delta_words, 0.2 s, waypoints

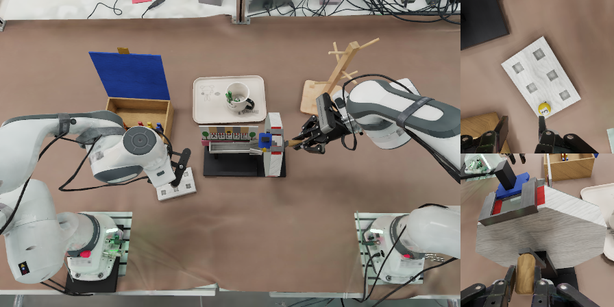R 209 841 323, -67 73 -12, 1 18 98, 23. L -246 917 261, -9 99 10, -30 7 -95, 37. Camera 1046, -1 95 32, 100 1 0

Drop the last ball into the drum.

R right 1 up 3 near 2 tipaway 0 close 23 L left 30 down 25 near 17 tipnear 4 cw 5 tipright 4 open 1
